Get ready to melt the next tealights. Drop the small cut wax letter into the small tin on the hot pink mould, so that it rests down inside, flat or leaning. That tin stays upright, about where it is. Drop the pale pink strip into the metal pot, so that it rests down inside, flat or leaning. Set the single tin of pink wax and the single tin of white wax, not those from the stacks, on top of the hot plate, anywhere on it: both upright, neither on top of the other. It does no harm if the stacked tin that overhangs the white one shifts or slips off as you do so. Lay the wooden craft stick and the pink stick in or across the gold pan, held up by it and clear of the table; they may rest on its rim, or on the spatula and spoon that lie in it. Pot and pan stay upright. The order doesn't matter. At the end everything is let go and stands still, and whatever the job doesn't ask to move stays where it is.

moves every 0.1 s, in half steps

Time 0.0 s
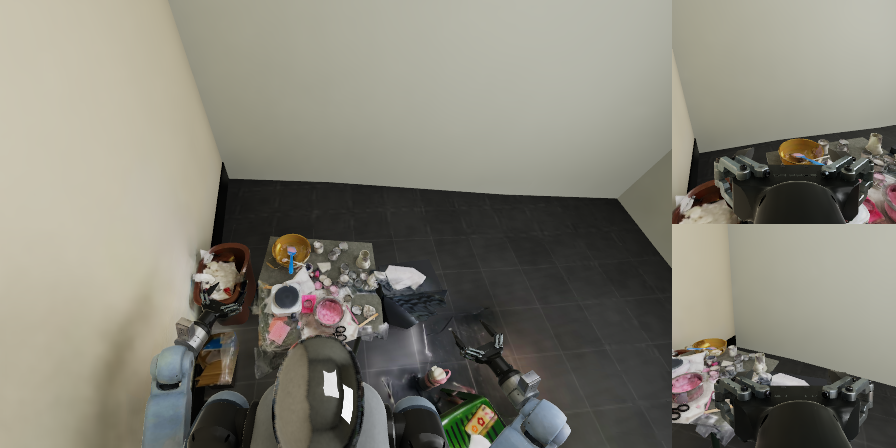C552 R616742338464525590592496538104e585762213 L422744368529526592595501470104e410757214

L525508524514514500500
L552516547529526497500
L576540568535538499460
L591546579540548500460e457530605
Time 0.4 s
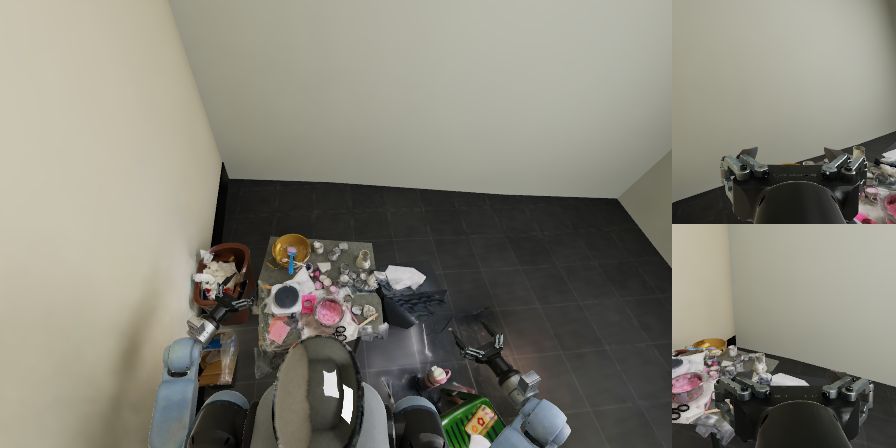C552 R616742338464525590592496538104e585762213 L435746379549504587586511451085e406760224

L594554584538554506460
L590560587536554515477
L587556582530556523490
L585556578524556532500
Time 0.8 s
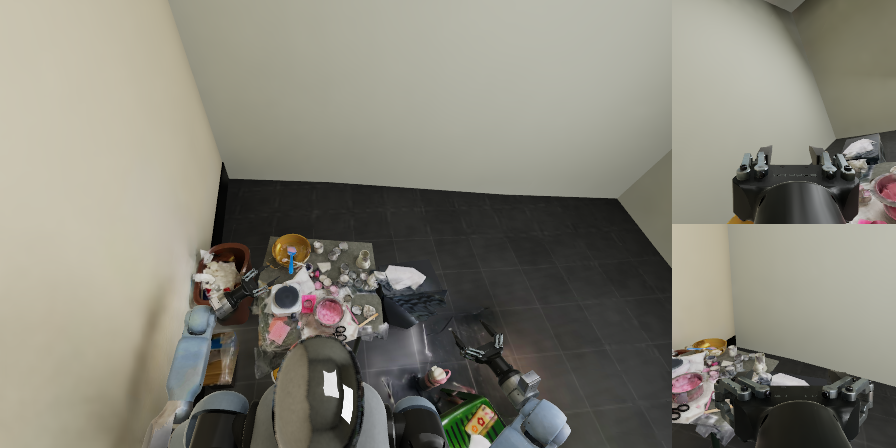C552 R616742338464525590592496538104e585762213 L457757393581494558555537425054e398764257

L574546569518552541500
L568546560512548547500
L559538550508542552500
L554534541503538555500
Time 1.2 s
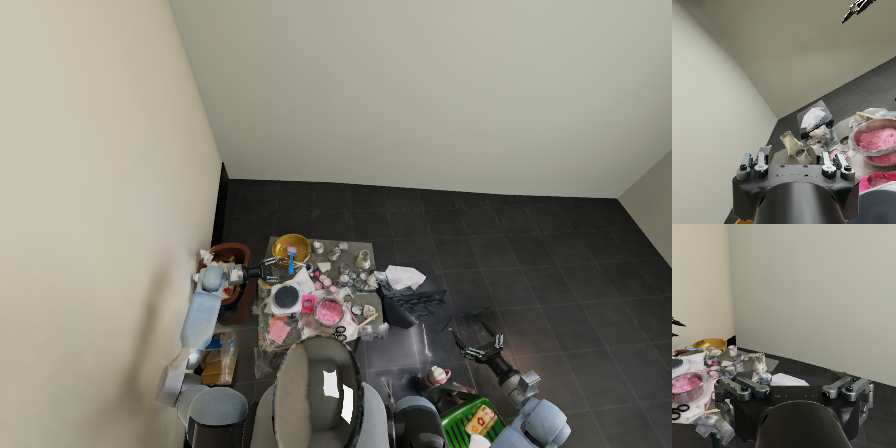C552 R616742338464525590592496538104e585762213 L471768403593524527510554417054e398757291

L547530531501536557500
L542526527500532558500e504416615
L536524519498530559500e505410607
L528530513497530564500
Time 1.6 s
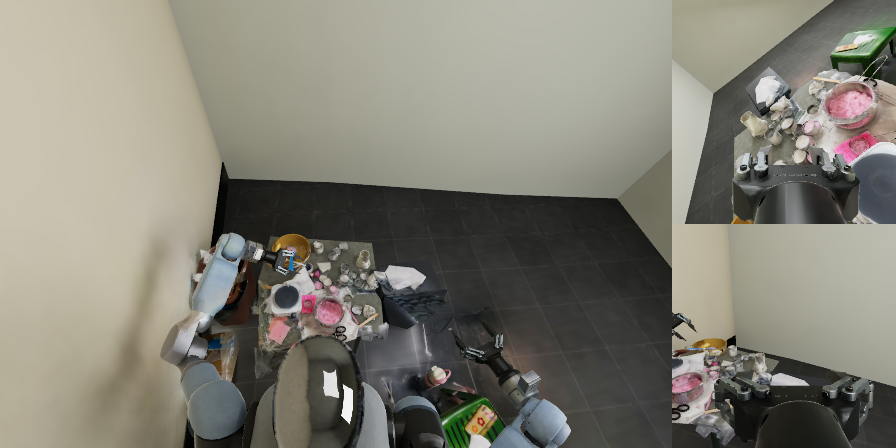C552 R616742338464525590592496538104e585762213 L479776407577563505467547418054e401741314

L528524510497528562500
L527520508497526562500e538394595
L519522507497526564500e537362593
L510522508498526566500
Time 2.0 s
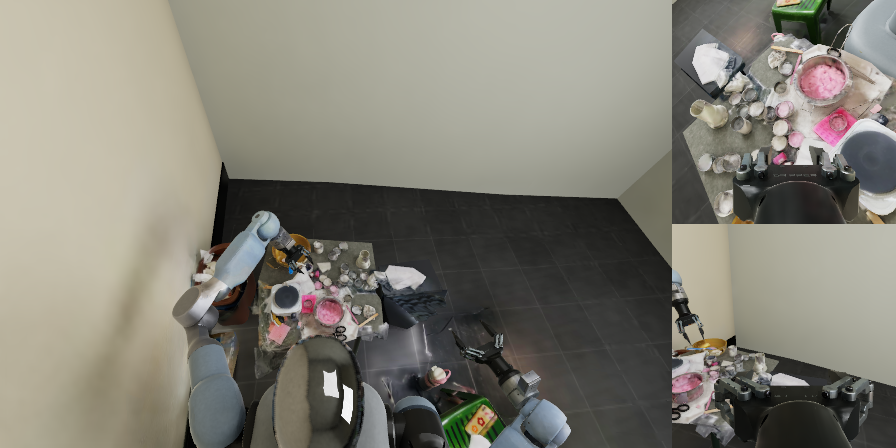C552 R616742338464525590592496538104e585762213 L485782407542590491435522427054e410721333

L509526506496516563500
L507530503495506558500
L506538501495462532500
L510542501496422508500
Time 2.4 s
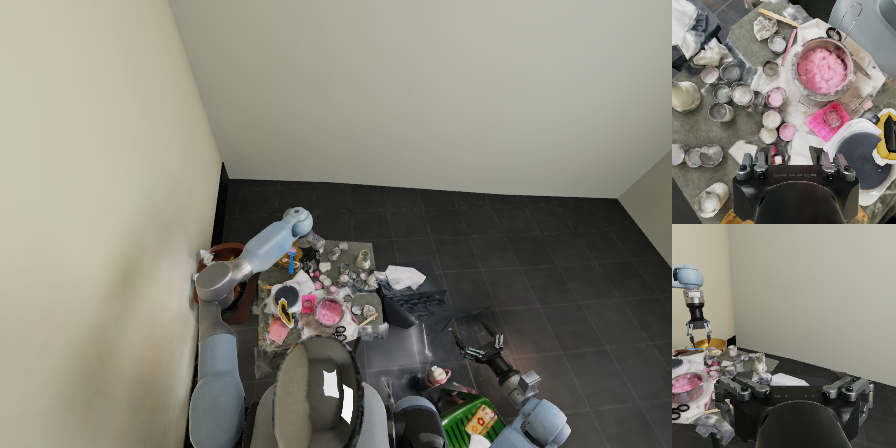C552 R616742338464525590592496538104e585762213 L488788408515598490445500417054e422705342

L502546492496410498500e455510482
L513542484498414497500e452512479
L505538485499424498500
L510536482499430496500
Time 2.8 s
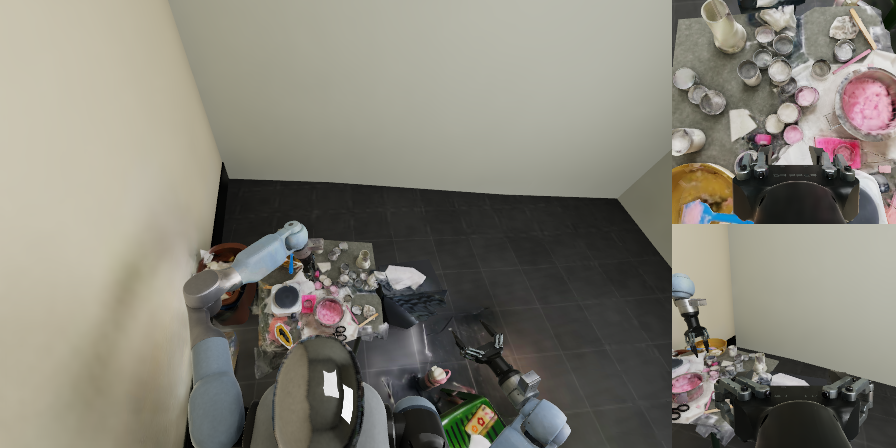C552 R616742338464525590592496538104e585762213 L488796407521598499499500400054e415709338

L507532481499446496500
L478528493502444506500e533324517
L457526500502456511500e527372508
L452520503500470512500e518420502
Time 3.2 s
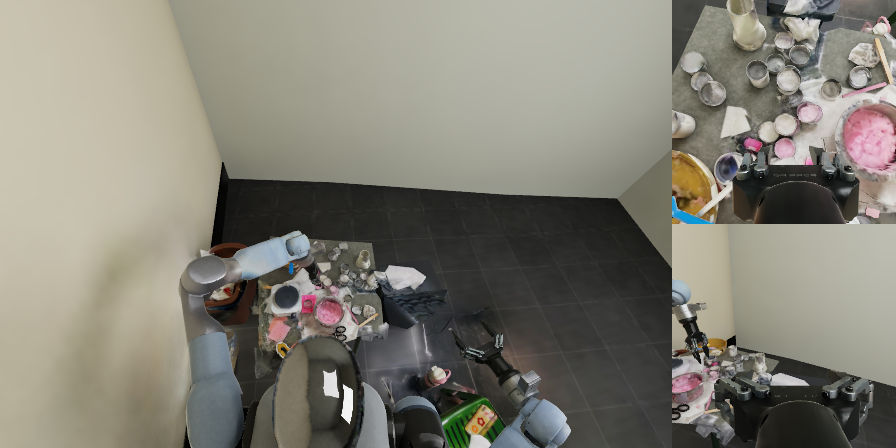C552 R616742338464525590592496538104e585762213 L494800403526596504525497403054e417689340

L462508504501490509500e507466500
L489500502
hold
hold
